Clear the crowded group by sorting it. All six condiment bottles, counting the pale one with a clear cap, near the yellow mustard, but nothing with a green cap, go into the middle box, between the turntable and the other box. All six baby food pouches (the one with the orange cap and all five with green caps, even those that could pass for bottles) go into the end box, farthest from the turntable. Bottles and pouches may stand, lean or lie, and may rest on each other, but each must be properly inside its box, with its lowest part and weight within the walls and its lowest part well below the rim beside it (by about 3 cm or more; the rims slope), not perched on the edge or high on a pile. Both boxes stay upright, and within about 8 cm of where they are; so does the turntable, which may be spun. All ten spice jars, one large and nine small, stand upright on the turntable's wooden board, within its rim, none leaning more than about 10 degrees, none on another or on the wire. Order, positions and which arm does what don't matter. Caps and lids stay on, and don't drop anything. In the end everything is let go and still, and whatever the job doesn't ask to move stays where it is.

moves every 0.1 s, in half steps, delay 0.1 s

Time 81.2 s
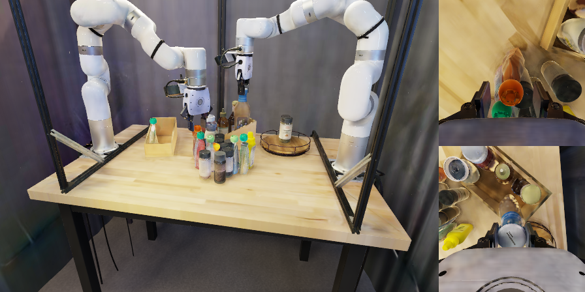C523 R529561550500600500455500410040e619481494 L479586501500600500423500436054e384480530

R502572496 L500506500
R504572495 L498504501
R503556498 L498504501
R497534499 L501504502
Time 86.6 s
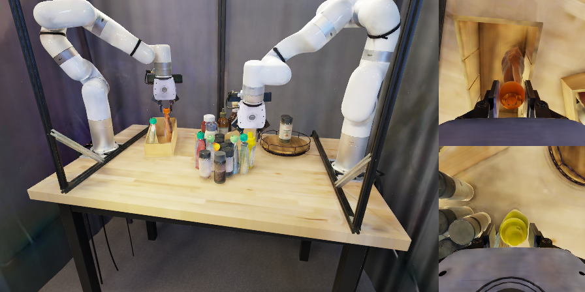C523 R532595493500598521400500501047e624480480 L436585559500600500401500485030e342483526

R500502500500500500460 L500500500500500500512
R500502500500500500460
R500500500500500500460
R500500500500500500460
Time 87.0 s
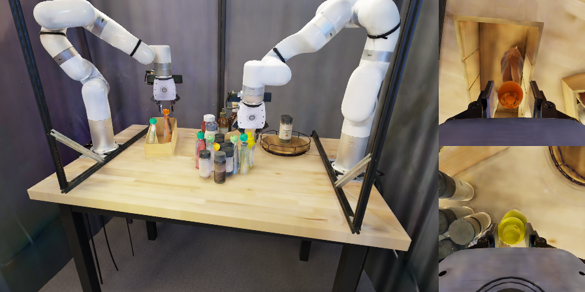C523 R531595493500598521400500501040e625480480 L436585559500600500401500485043e342483526

R497480499 L503480501
R492460498 L508460502
R486428500 L513430501501498497500
R488408500 L508414495
R488396503 L531430466501490494500
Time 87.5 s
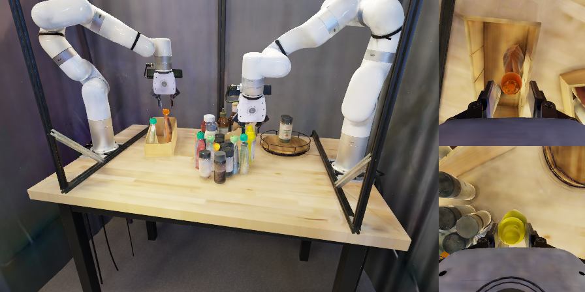C523 R532586493502598520400502500040e628480478 L436576559498600500401498484043e340483526

R489398502 L546456438501480497500
R489398502 L559486410501474502500
R491398501 L576502395502470499500
R493402504 L579516389501470502505
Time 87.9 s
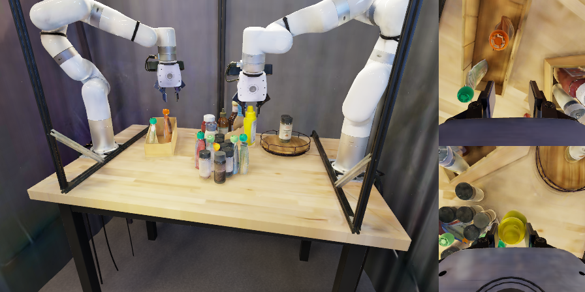C523 R531566493502598520400502501040e634480474 L447568545501600500406500465043e344482525

R495410508 L580520390501470502505
R484440538499508503490 L581522389500472500506
R472466568499514503490 L580522388500472500500
R461502598500522500490 L580522388499470503500
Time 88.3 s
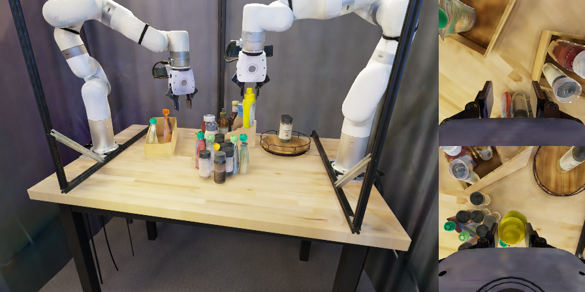C523 R529551501502598521400501505040e632480476 L466573520501600501421501439049e363479527

R450520612500524500490 L583522384498470501500
R448536616497524499490 L583524384498470501500
R446540617497524499490 L581526385498472501500
R448536609497522499490 L576532395497474499505
